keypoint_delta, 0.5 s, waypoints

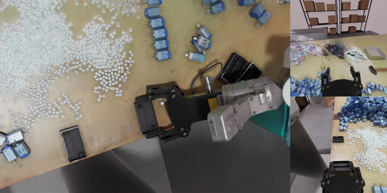R 219 660 -93, -82 53 -23, -28 -1 96, 58. L -196 440 175, -15 26 95, 99 1 15, 70. Camera 694, 30 95 -8, 95 -30 0

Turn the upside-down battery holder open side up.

R515535501479458502484461483
